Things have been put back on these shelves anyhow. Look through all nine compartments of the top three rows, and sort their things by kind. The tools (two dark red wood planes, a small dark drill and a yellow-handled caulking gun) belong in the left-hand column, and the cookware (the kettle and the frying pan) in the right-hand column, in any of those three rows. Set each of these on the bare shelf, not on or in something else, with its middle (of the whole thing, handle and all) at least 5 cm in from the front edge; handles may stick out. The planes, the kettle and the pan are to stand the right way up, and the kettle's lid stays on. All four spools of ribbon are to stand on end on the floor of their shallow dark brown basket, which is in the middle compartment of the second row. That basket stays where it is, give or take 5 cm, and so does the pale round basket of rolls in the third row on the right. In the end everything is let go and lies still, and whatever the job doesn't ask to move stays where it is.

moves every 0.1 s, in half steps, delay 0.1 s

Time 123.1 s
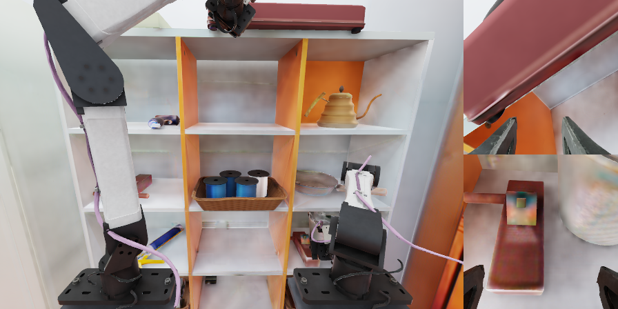C513 R594648424497553585600498504086 L497450399497507600580559499033

R492522497497502508500
R489520493495502507500
R489518493495502507500
R489516493495500507500
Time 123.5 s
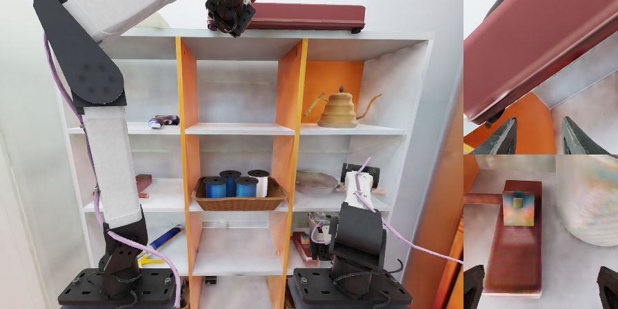C513 R595649424498553585600498504086 L497450399497507600580559499033

R489516493495500507500
R489516493495500506500
R491512495497500506500
R494508495
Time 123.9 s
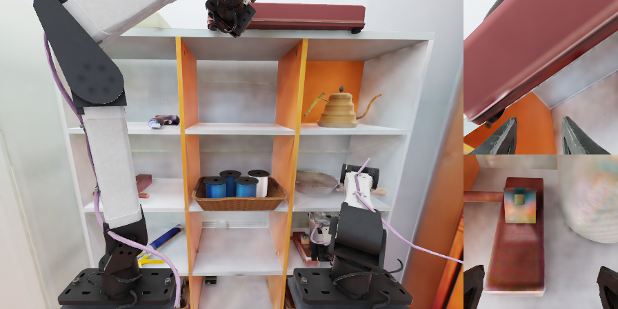C513 R594650424497553585600500503086 L497450399497507600580559499033

R498504498
hold
hold
hold
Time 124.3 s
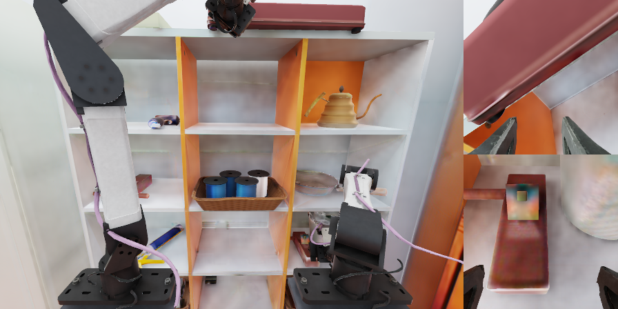C513 R593651423497554584600501503086 L497450399497507600580559499033

hold
R491514509
R482528520500498500500
R473540529
R470544531496498502500
R478546532
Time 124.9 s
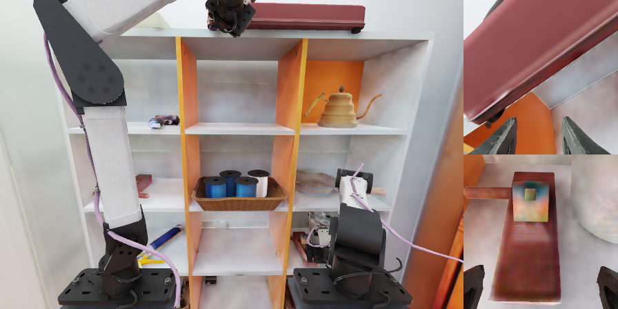C513 R590655427494553585600502506086 L497450399497507600580559499033

R488546535
R496546536498506498500
R498544536496506498500
R501536530496508498500
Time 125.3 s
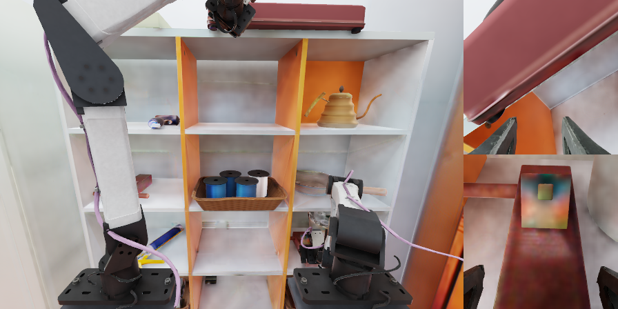C513 R587662434493553585600502507086 L497450399497507600580559499033

R503528527496508498500
R504518515496506498500
R506512505496506498500
R506508497
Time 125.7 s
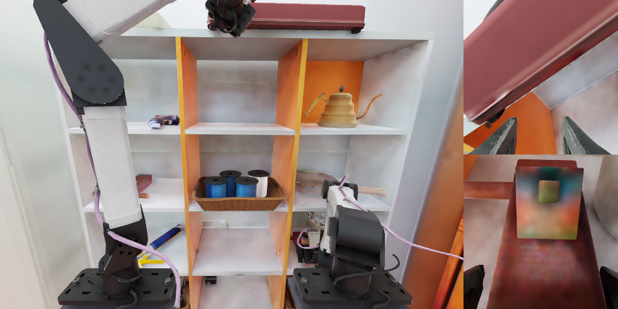C513 R587666438494553584600502506086 L497450399497507600580559499033

R506504499
R504504498
R504502498
hold
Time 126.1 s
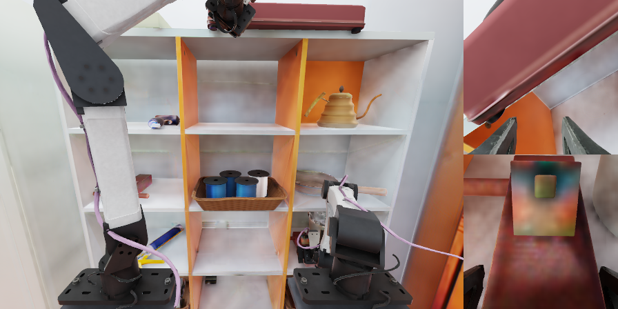C513 R587666438495554584600502504086 L497450399497507600580559499033

hold
R500500500500500500460
R498500500500500500460
R498500500500500500460
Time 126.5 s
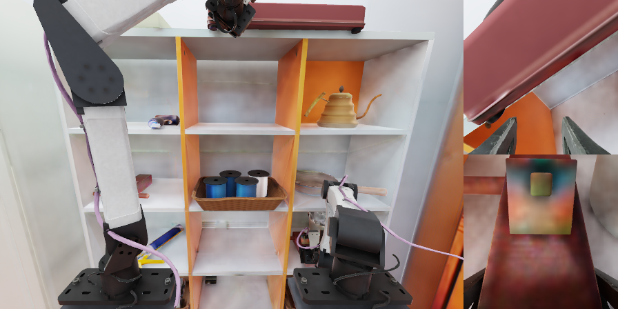C513 R588666437497555584600501503065 L497450399497507600580559499033

R498500500500498500460
R498500500500498500460
R498500500500498500460
hold
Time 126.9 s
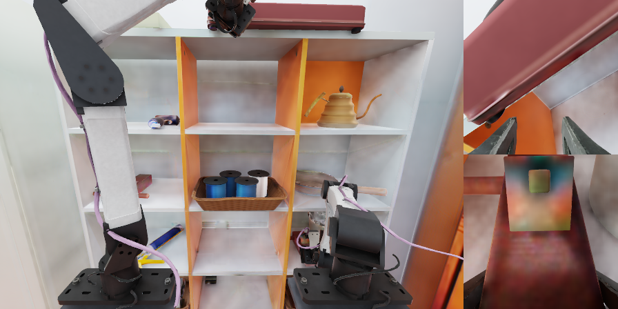C513 R588666437497555584600501503063 L497450399497507600580559499033

hold
R498488500
R498476500
R504452498
R513428506
R518428520506498499490
R520436536511498495490
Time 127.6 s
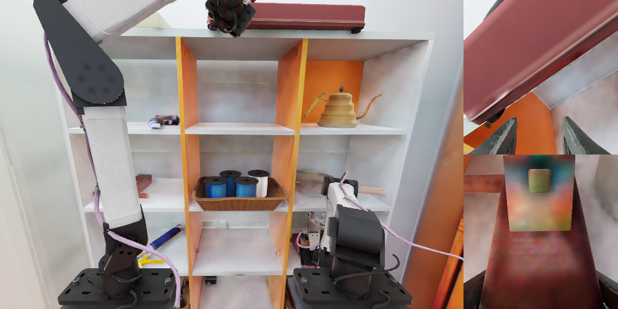C513 R585665432495560580600504503063 L497450399497507600580559499033

R523440545517498494490
R523440545517498494490
R523440545517498494490
R523440545517498494490
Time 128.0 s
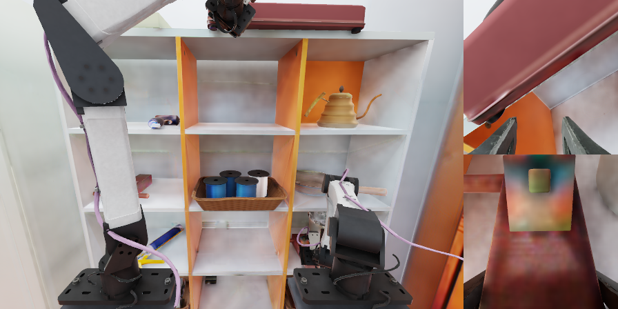C513 R585665432495561579600504503063 L497450399497507600580559499033

R521442543519498494490
R519446542519498494490
R514454536519498494490
R507464527515498496490
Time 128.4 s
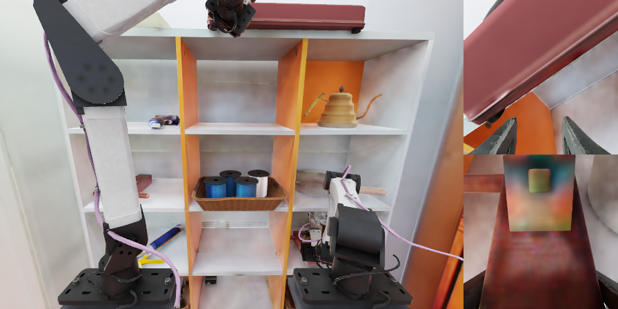C513 R587661434495560580600504503063 L497450399497507600580559499033

R504478519513498495490
R501488510508500497490
R501494506
R502498504
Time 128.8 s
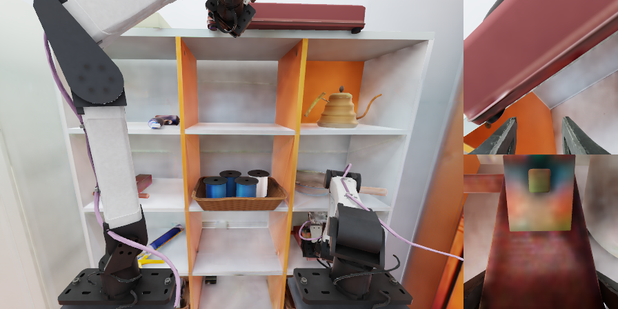C513 R588658437496555583600502504063 L497450399497507600580559499033

hold
hold
R498506498
R498506496
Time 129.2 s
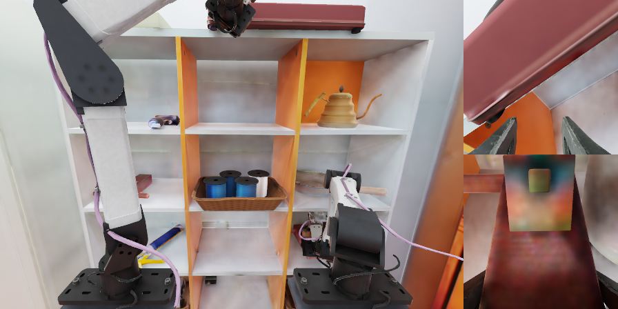C513 R588657438496554584600501504063 L497450399497507600580559499033

R500506496
R501506494
R501506494
R498506496
R498506496
R498506496
R501506494
R500512466494492501490
R499516437492482501490
R494520409488476503490
R493518401485472504490
R485512416489470505490
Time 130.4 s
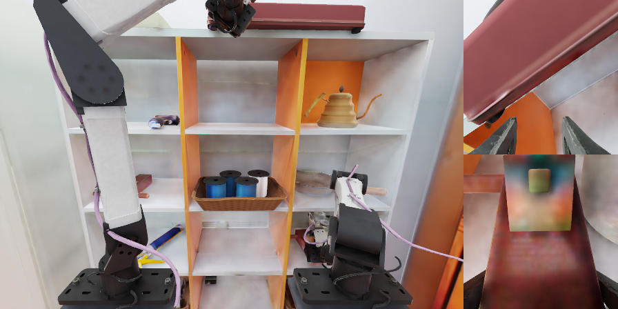C513 R590659429493558581600502507063 L497450399497507600580559499033

R479504421493468507490
R477496421495466511490
R478492411492466513490
R477490437494472513490
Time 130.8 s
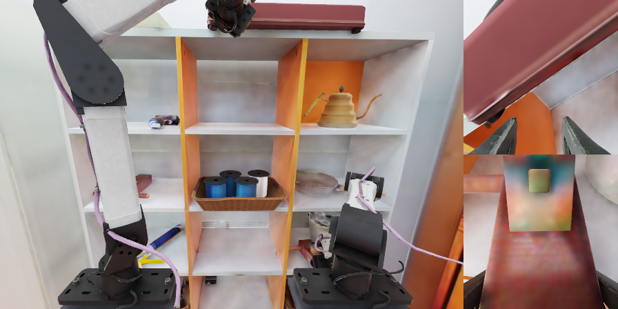C513 R592661415486562578599504515063 L497450399497507600580559499033

R473480439498470514490
R467474432500468516490
R459470417500468520490
R448466406499468524490
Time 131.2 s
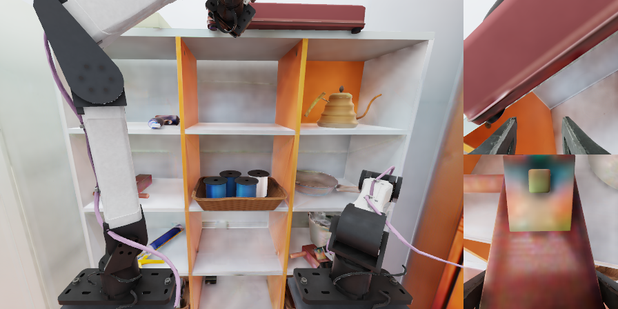C513 R595660406481562576597503522063 L497450399497507600580559499033

R432464404497466526490
R421464417499466528490
R404458423500464532490
R392452425500464534490
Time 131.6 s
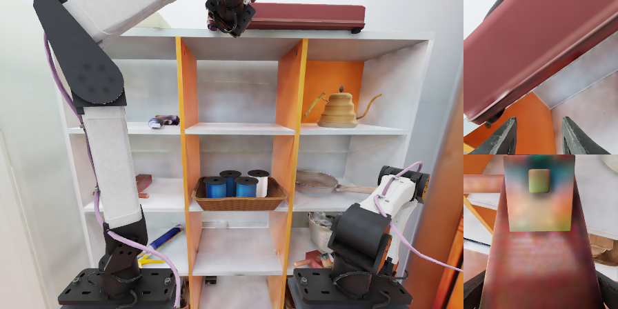C513 R595656395475564572595503531063 L497450399497507600580559499033

R380446422498466538490
R370442423495466540490
R363440426495466540490
R359438428493466542490
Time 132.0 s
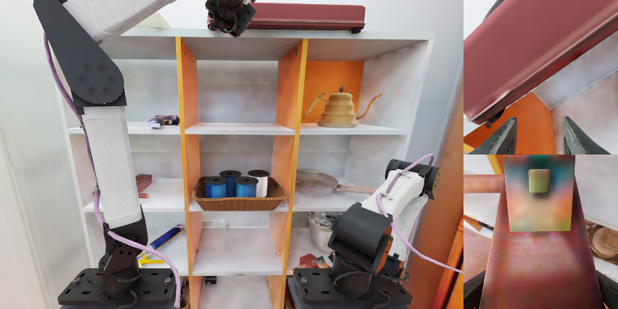C513 R587652386465566566590504544063 L497450399497507600580559499033

R378444442493474542490
R374442443491474541490
R365438446487472541490
R377444452487478541490
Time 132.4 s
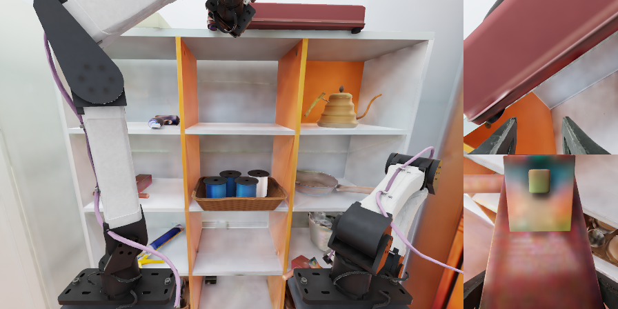C513 R579648382456567560584505554063 L497450399497507600580559499033

R373444445483478542490
R372444453481480540490
R362434460482478536490
R365434467482478534490
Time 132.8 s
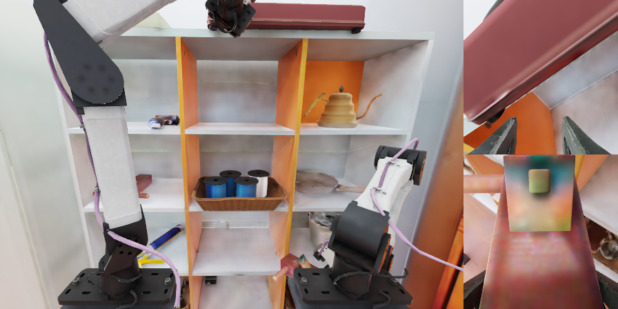C513 R568643381448567553576507565063 L497450399497507600580559499033

R371436467480482534490
R381440470480486530490
R389442471479488528490
R387444469477488526490
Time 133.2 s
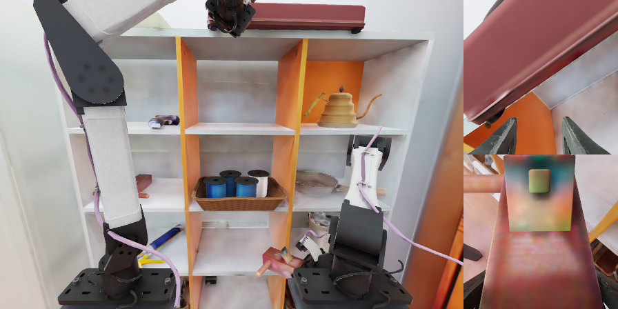C513 R553635382441567545565507575063 L497450399497507600580559499033

R391448465475490521490
R407456465476494517490
R411458468476496513490
R415460472477498509490
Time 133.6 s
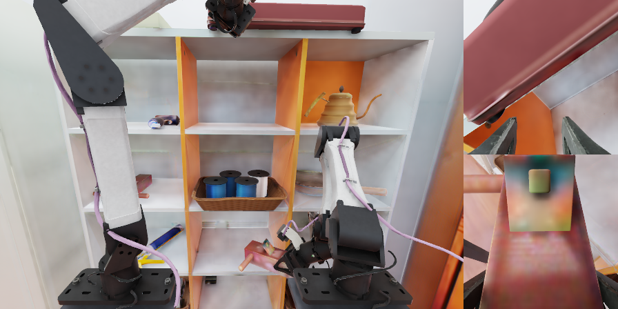C513 R539628383436566539557509581063 L497450399497507600580559499033

R427466474477498507490
R423468473479500506490
R427472474479502504490
R432476474480504500490
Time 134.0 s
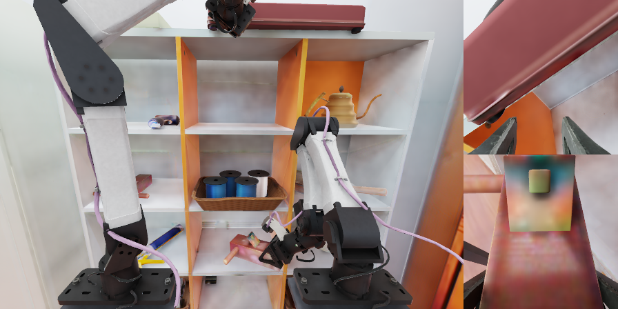C513 R526622384434566536554508584063 L497450399497507600580559499033

R430474476482504500490
R432474482486508498490
R434478482488508497490
R432480482489510495490
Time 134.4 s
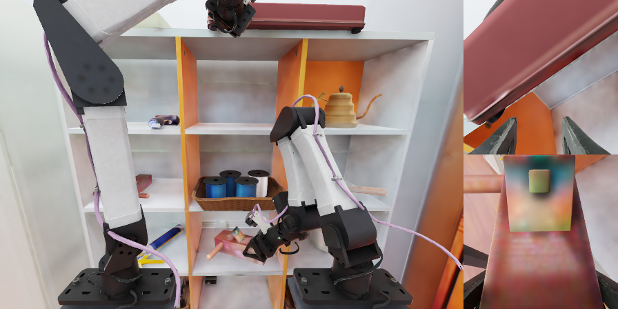C513 R512616383434567534551508585063 L497450399497507600580559499033

R433482486491514495490
R434482493493516493490
R436482493495518493490
R440478493497520494490
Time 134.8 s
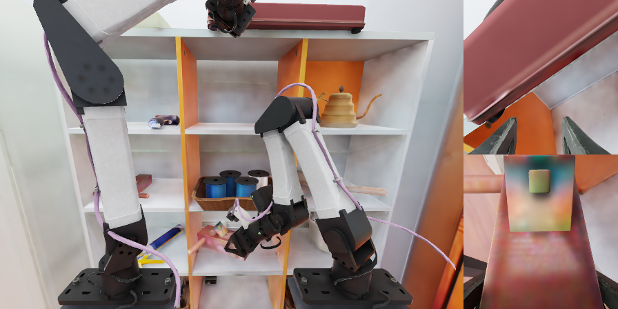C513 R498610382434566535552506585063 L497450399497507600580559499033

R442474495499522494490
R468486498499520494490
R453472503503526494490
R435458503506530497490
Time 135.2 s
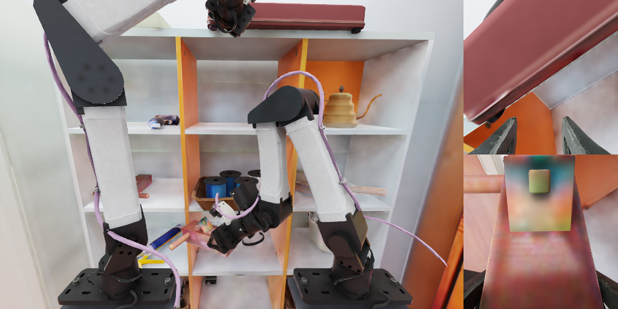C513 R487605380435565539555505583063 L497450399497507600580559499033

R410434510514536500490
R397412519518540504490
R417422537518548502490
R444440552515554496490
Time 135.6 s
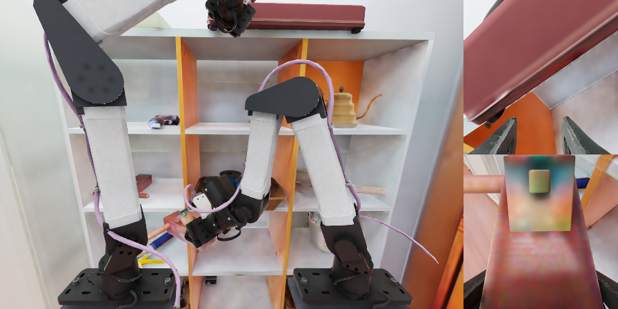C513 R469596378437560549562502578063 L497450399497507600580559499033

R472464551511552491490
R482474556509552489490
R481480558510552487490
R482488554510546487490
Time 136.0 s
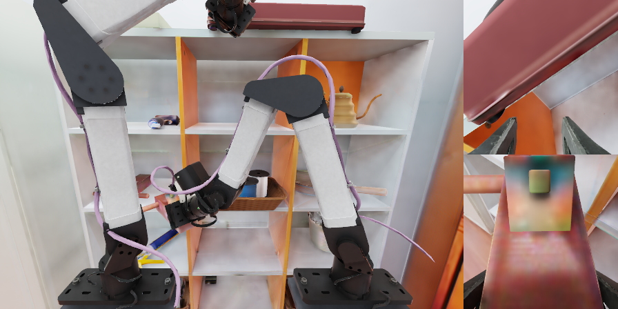C513 R457586384445555563576501565063 L497450399497507600580559499033

R483488560510548487490
R484488567510550487490
R491490561510546487490
R498492568510548487490
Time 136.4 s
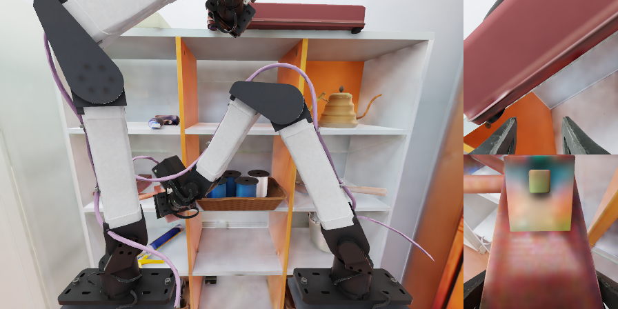C513 R448582392457553573586500551063 L497450399497507600580559499033

R505496577510552485490
R510500572510548483490
R512504576510548483490
R517508580510550481490
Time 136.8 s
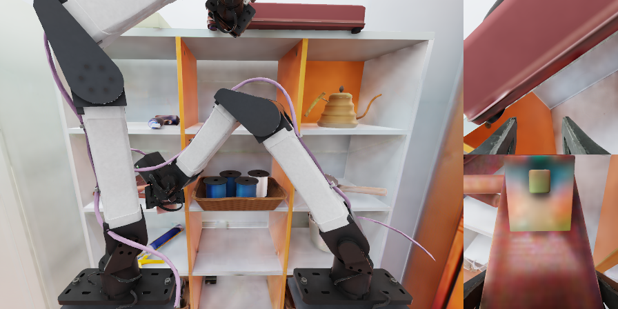C513 R441580401469551580593500536063 L497450399497507600580559499033

R512518588508550479490
R516524588508550479490
R527532580505546476490
R538536573505542474490
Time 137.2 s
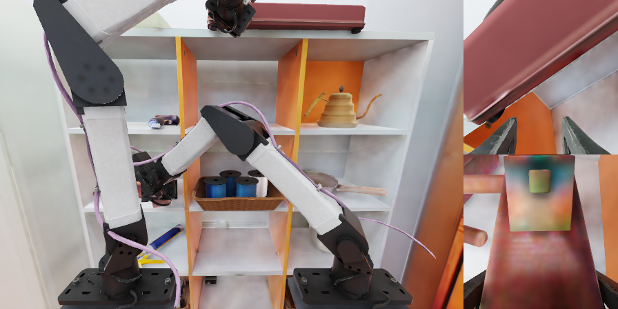C513 R434583413483551584598500520063 L497450399497507600580559499033

R545534562503536474490
R548532552503534474490
R550524540505530474490
R547518531507526477490
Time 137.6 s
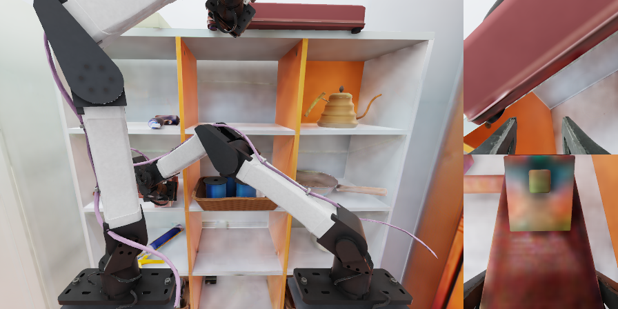C513 R433589423493553585600499509063 L497450399497507600580559499033

R548512522507524477490
R544508519507522477490
R529518507500512482490
R519532494494502485490
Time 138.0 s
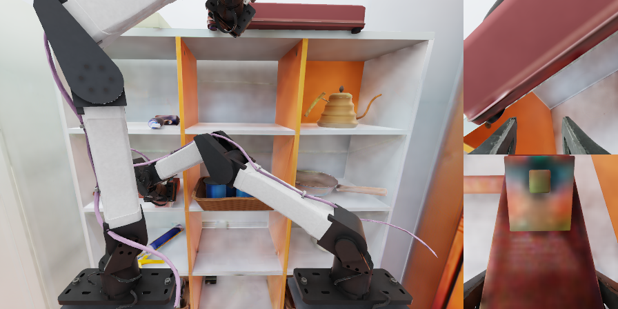C513 R432591425496554584600500504063 L497450399497507600580559499033

R532544487493502477490
R542554485491504471490
R546552485491504469490
R546550487493506469490
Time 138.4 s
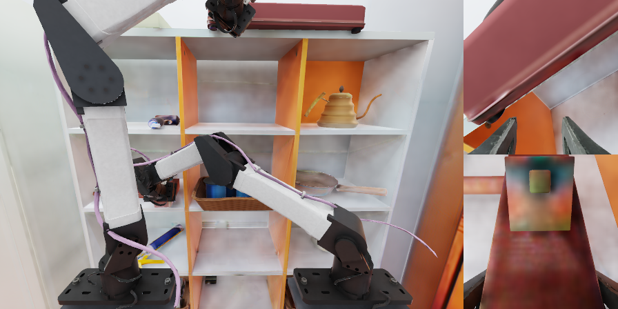C513 R432591426496555584600501505063 L497450399497507600580559499033

R548552487493506469490
R546550487493506469490
R529526495498504482525
R510502503503504494525
R510502503503504494523
R516508498499504490500
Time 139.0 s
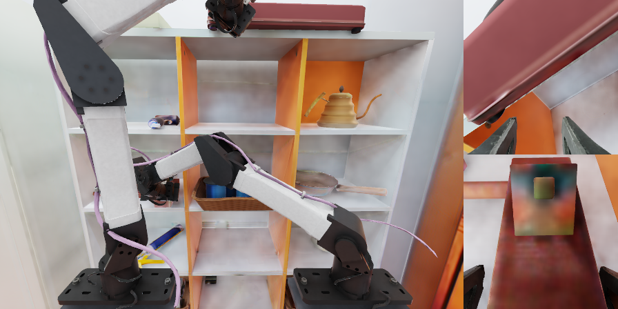C513 R431590426494553585600504505086 L497450399497507600580559499033

R523518495498504486500
R527524493496504481500
R529524493496504481500
R527524493494504481500
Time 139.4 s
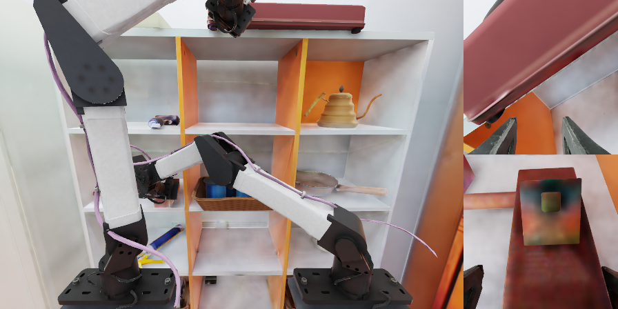C513 R430589427493552585600506505087 L497450399497507600580559499033

R527524493494502481500
R525524491494502483500
R521524492496502485500
R517522492495500487500
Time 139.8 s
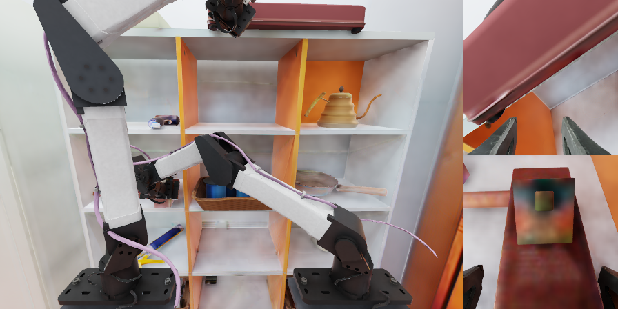C513 R431589427495552585600503504087 L497450399497507600580559499033

R513520493495500491500
R508518497497500494500
R504514496
R502512498
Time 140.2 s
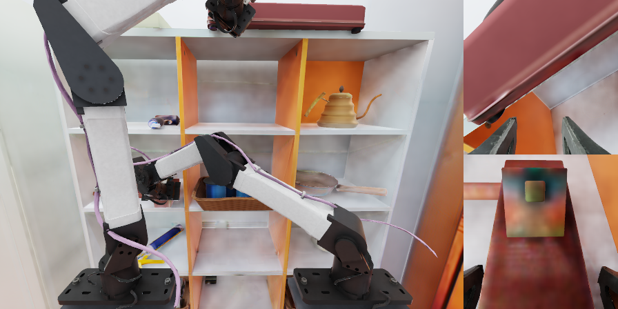C513 R433590426498553585600499503087 L497450399497507600580559499033

R500510498
R500508500
R500506500
hold
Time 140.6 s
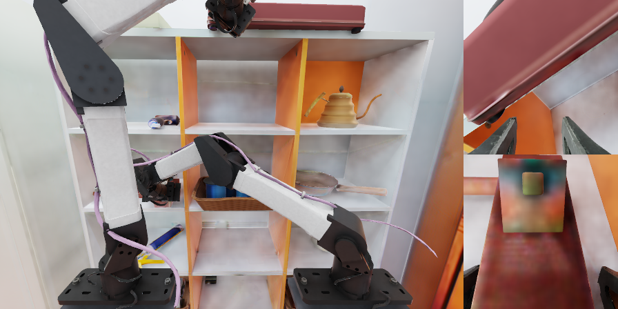C513 R433591426498554584600498503087 L497450399497507600580559499033

hold
R496496502
R496496502
R496496502
R498494502
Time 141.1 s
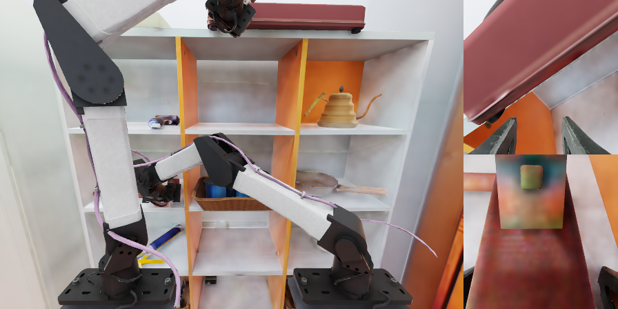C513 R434592426499554584600498503087 L497450399497507600580559499033

R498494502
R496494502
R498472484500502502500
R500448466500506504500
R502432448498508502500
R501412434498508504500
R499392423495506507500
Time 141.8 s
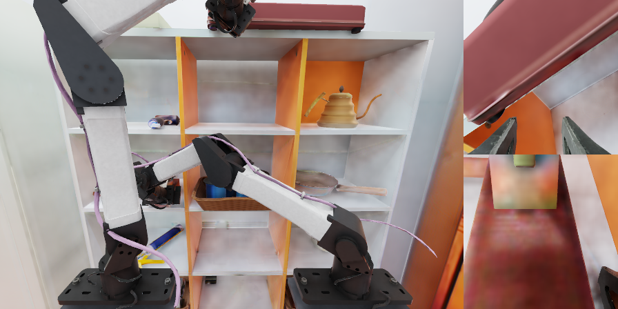C513 R435593421502556583600495501087 L497450399497507600580559499033

R501376422494508513500
R505386442494508515500
R509414437488508515500
R512442427480506516500
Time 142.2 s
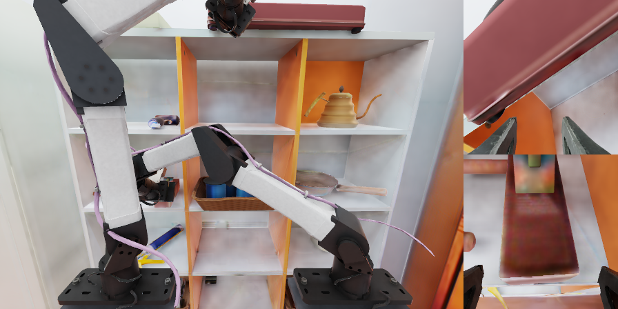C513 R433584410502559581600498499087 L497450399497507600580559499033

R513460419476506515500
R511478419474504517500
R508488428474504517500
R509496443476504515500
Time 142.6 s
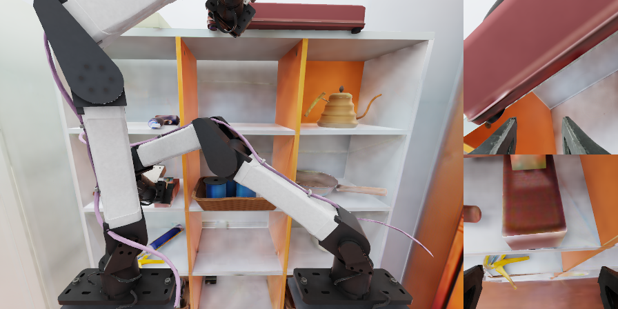C513 R434583400501566575600502496087 L497450399497507600580559499033

R507492457480504514500
R506486464483504512500
R504478468485504512500
R501472470486502513500
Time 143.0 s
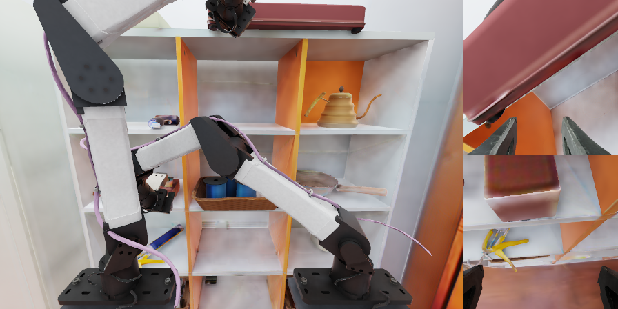C513 R436588395501572569600505493087 L497450399497507600580559499033

R503474472489502511500
R503474472489500509500
R499472474491500509500
R499470476491500511500
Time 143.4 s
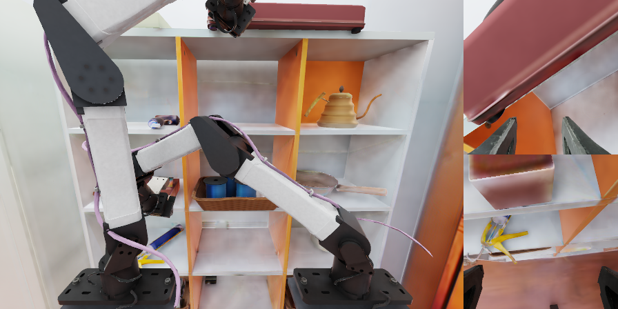C513 R437591393501575566599506491087 L497450399497507600580559499033

R496464479493500511500
R496460483495500509500
R493456487497500510500
R493454487497498510500
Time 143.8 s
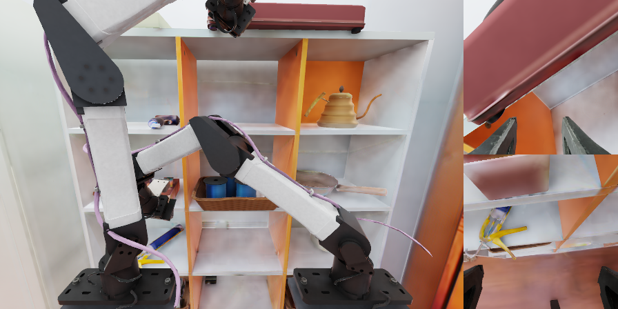C513 R437593392501576564599506491087 L497450399497507600580559499033

R493454487497498508500
R493454487497498508500
R495458489499498508500
R499472494
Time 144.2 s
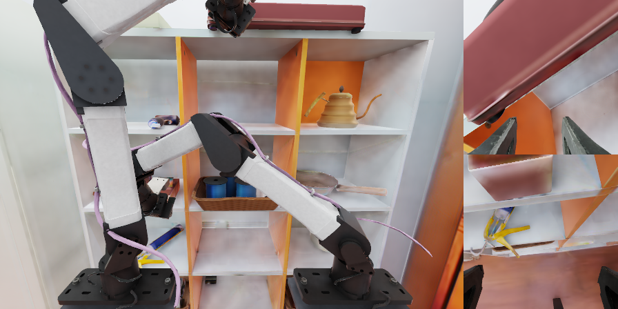C513 R436589391499577564599509491087 L497450399497507600580559499033

R504492496
R504508500
R504516500
R504512502
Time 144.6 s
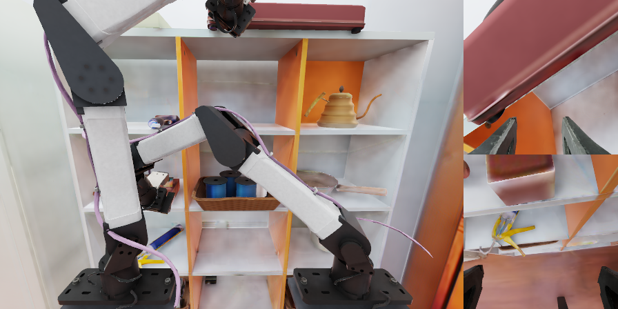C513 R436586390497577564599511492087 L497450399497507600580559499033

R504512502
R502512502
R502510502
R500508502
R500508502
R500508502
R500508502
R500508500
R500508500
R500508500
R502508500
R502506500
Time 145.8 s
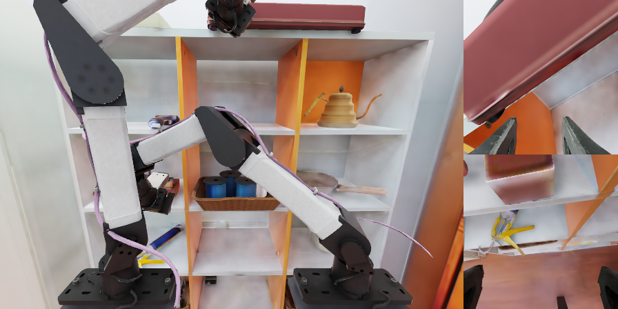C513 R436586390497577564599511492087 L497450399497507600580559499033

hold
hold
hold
hold
